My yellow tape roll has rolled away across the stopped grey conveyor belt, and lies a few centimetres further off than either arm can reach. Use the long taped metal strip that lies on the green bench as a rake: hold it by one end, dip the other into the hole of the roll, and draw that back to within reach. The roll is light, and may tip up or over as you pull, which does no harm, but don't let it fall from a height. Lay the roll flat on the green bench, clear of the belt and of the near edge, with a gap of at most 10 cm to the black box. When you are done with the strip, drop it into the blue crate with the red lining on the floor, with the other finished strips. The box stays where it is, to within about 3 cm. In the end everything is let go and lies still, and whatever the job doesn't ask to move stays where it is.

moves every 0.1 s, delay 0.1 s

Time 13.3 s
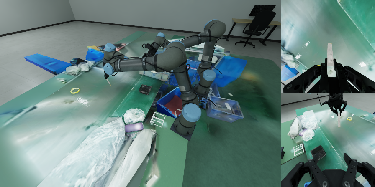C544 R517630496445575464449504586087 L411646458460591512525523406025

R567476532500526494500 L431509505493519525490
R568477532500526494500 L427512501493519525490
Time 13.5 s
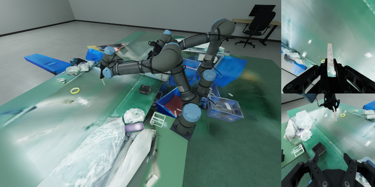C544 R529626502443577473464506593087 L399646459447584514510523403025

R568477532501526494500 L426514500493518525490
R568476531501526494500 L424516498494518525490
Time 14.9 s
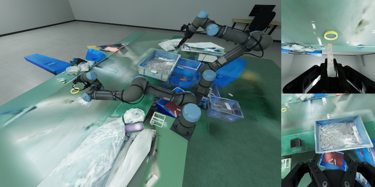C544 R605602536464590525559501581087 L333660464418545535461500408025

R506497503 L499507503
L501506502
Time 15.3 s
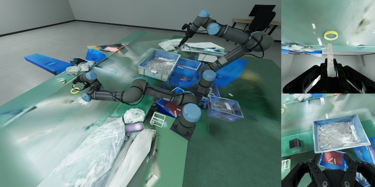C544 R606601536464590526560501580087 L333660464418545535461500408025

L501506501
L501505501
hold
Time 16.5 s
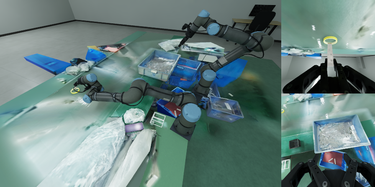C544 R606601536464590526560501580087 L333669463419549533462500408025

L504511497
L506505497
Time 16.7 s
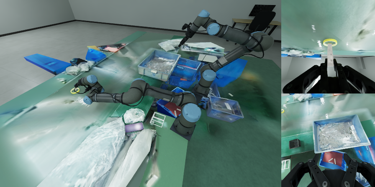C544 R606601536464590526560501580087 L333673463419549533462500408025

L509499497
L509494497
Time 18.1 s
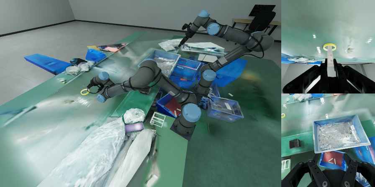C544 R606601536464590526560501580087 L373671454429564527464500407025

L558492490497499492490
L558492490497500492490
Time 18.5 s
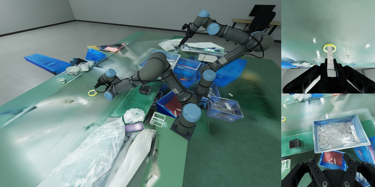C544 R606601536464590526560501580087 L394670451436573524465500406025

L559493489497499491490
L559494489497500491490
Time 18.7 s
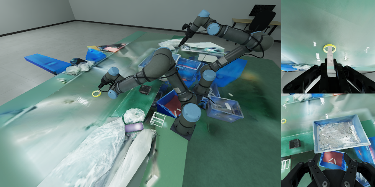C544 R606601536464590526560501580087 L405669449440577522466500406025

L558494489497499491490
L558495489497499493490
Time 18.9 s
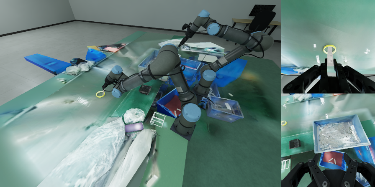C544 R606601536464590526560501580087 L415669447445581520466500406025

L558495489498499495490
L558496489498499496490
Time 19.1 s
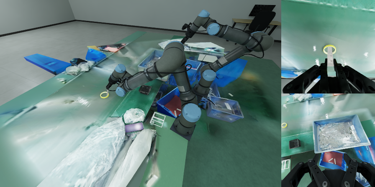C544 R606601536464590526560501580087 L426669444448583519466500406025

L558496488499499497490
L558497488
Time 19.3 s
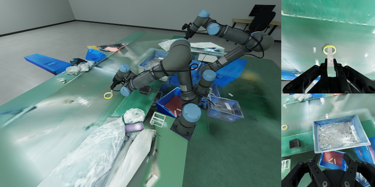C544 R606601536464590526560501580087 L436668442450585517467500406025

L558497488500500499490
L558496488
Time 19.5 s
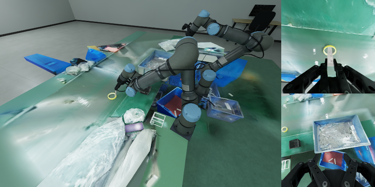C544 R606601536464590526560501580087 L447668440451585517467500406025

L557496488500499499490
L558496488
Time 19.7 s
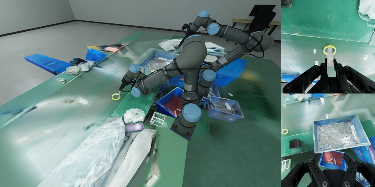C544 R606601536464590526560501580087 L457668438451586517467500405025

L558497488499499499490
L558497488
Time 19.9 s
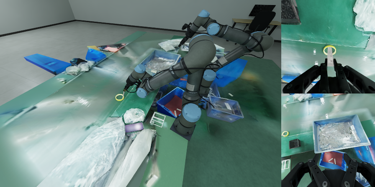C544 R606601536464590526560501580087 L468668436452586516468500405025

L557498488499499499490
L558498488
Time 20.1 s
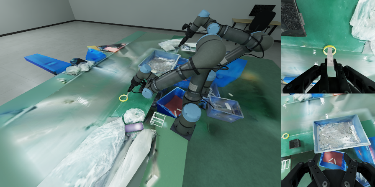C544 R606601536464590526560501580087 L478668433452586515468500405025

L555498488500499499490
L553498489
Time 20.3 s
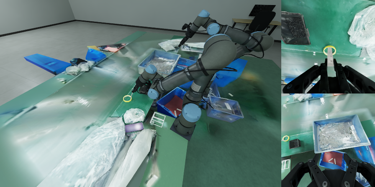C544 R606601536464590526560501580087 L488668431453587515469500405025

L544498491500499499490
L539498492
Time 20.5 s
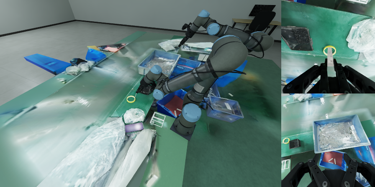C544 R606601536464590526560501580087 L497668429453587515469500405025

L527498494
L521498496
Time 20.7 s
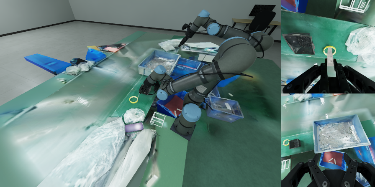C544 R606601536464590526560501580087 L503667428453587515470500405025

L509499498
L504499499
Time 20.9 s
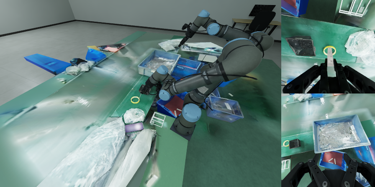C544 R606601536464590526560501580087 L505667428453587515470500405025

hold
hold
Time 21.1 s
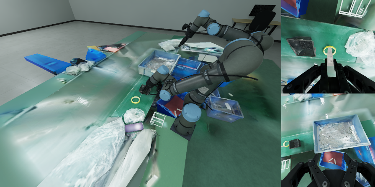C544 R606601536464590526560501580087 L505667428453587515470500405025

L499490500
L498480500
L497462501
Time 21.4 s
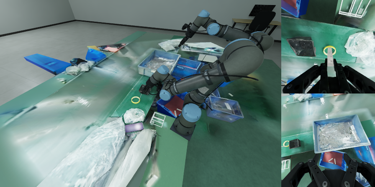C544 R606601536464590526560501580087 L505665428454587514470500405025

L496452501
L506446507500504500490
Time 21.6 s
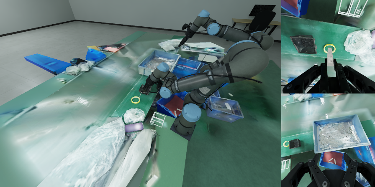C544 R606601536464590526560501580087 L505657428454587514470500405025

L518449511499507499490
L543469522498516499490
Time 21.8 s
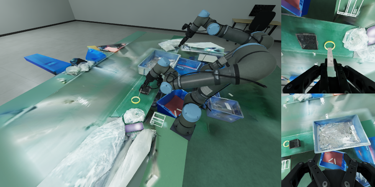C544 R606601536464590526560501580087 L507648429455588516466500406025

L558486528497521499490
L571501534497526498490
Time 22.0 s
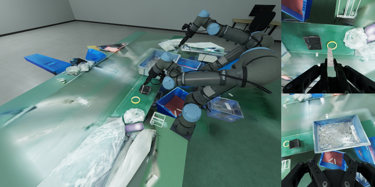C544 R606601536464590526560501580087 L517645434457588520455498411025

L571501534497526498490
L572503534497526498490
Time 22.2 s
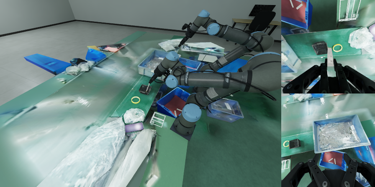C544 R606601536464590526560501580087 L529645440462589524441497419025

L572503534497526498490
L571503534496526498490
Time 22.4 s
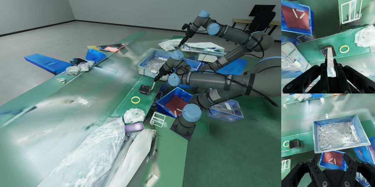C544 R606601536464590526560501580087 L542646446468590528429497430025

L571502535496526498490
L570505536496526499490
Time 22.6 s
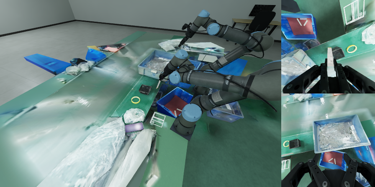C544 R606601536464590526560501580087 L555646452474591531418496442025

L569508536497525498490
L565517538498524498490
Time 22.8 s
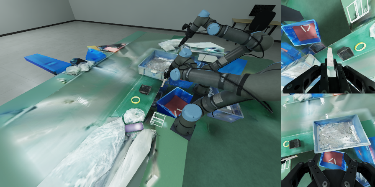C544 R606601536464590526560501580087 L568648459479592532410495456025

L563524539498522498490
L557535540498520499490
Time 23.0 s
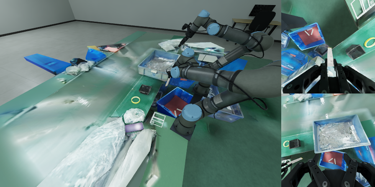C544 R606601536464590526560501580087 L579652466486593534405496469025

L553540540497518499490
L546548540498516499490
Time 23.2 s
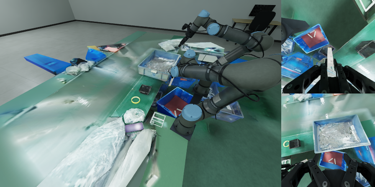C544 R606601536464590526560501580087 L589659473490594533402497481025

L544551539498514499490
L541554538499513499490
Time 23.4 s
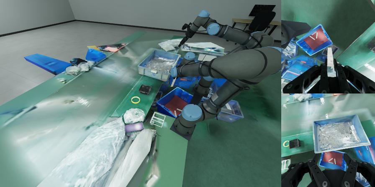C544 R606601536464590526560501580087 L597668480494594533401497490025

L541554538498513499490
L540555538498514499490
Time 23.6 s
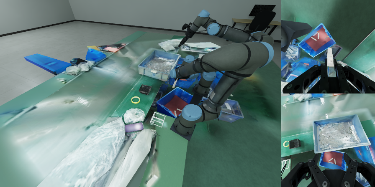C544 R606601536464590526560501580087 L604678486497594533400498498025

L541555539498514499490
L540554539498513499490
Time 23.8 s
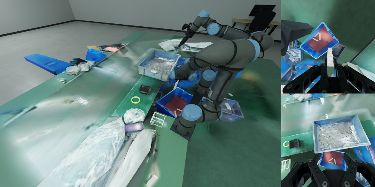C544 R606601536464590526560501580087 L611688493500595531400498506025

L540553538498513499490
L536548534499511499490
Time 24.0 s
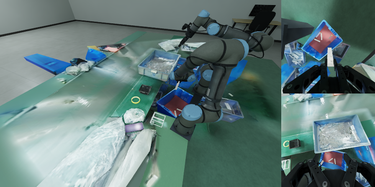C544 R606601536464590526560501580087 L618697500503595530401499514025

L532543529499511499490
L523530521499507500490
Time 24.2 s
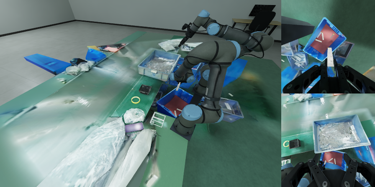C544 R606601536464590526560501580087 L624706506506595529402500520025

L516521515499506500490
L508509507
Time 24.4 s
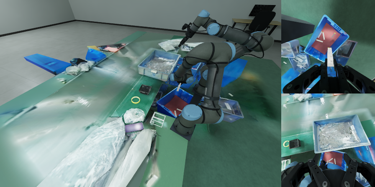C544 R606601536464590526560501580087 L628710509507596528403500524025

L503504503
hold
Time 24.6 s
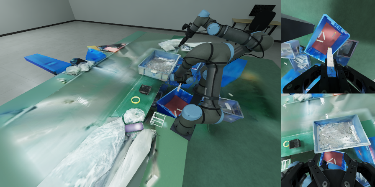C544 R606601536464590526560501580087 L628711509507596528403500525025

hold
hold
L500499501500500500540
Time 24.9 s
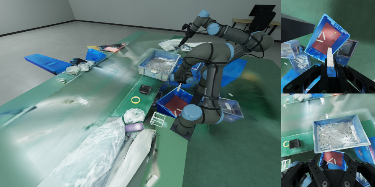C544 R606601536464590526560501580087 L628711509507596528403500525025

L500499501500500500540
L500492500500500500540
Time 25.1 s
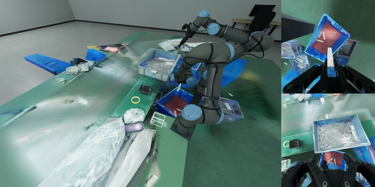C544 R606601536464590526560501580087 L628711509507596528403500526035

L500485500500500500540
L500470500500500500540
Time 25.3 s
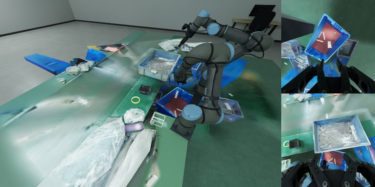C544 R606601536464590526560501580087 L628709509507596528403500526061

L500461500500500500526
L500454500501500500514
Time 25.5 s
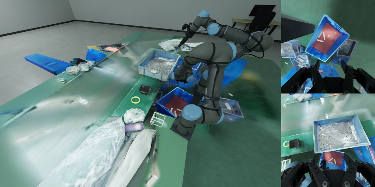C544 R606601536464590526560501580087 L628703509507596528403500526087

L500456501
L500465501
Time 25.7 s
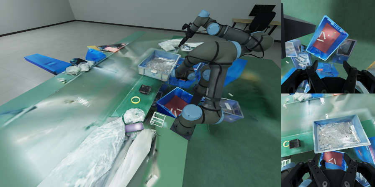C544 R606601536464590526560501580087 L628695509507596528403500526088

L500474501
L500487500
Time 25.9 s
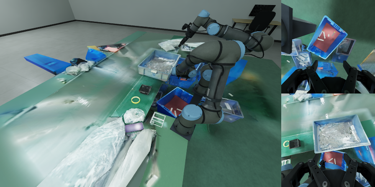C544 R606601536464590526560501580087 L628690509507596528403500526088

L500493500
hold
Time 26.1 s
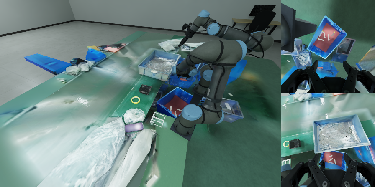C544 R606601536464590526560501580087 L628689509507596528403500526088

hold
hold
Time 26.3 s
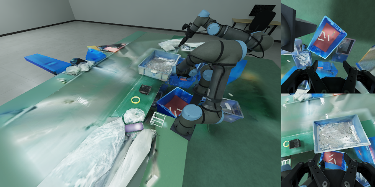C544 R606601536464590526560501580087 L628688509507596528403500526088

hold
hold
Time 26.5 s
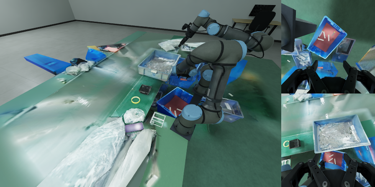C544 R606601536464590526560501580087 L628688509507596528403500526088

hold
hold
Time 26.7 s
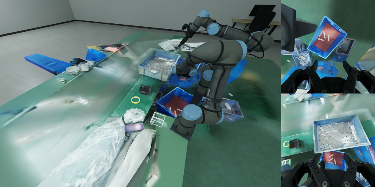C544 R606601536464590526560501580087 L628688509507596528403500526088

hold
hold
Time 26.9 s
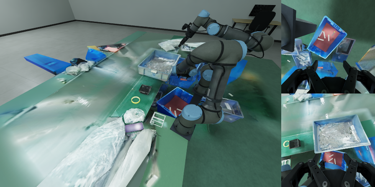C544 R606601536464590526560501580087 L628688509507596529403500526088

hold
hold
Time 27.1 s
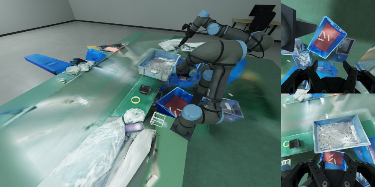C544 R606601536464590526560501580087 L628688509507596529403500526088

hold
hold
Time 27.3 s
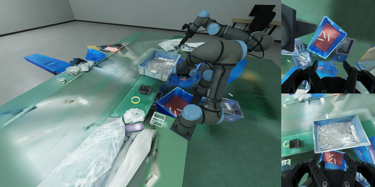C544 R606601536464590526560501580087 L628688509507596529403500526088

done
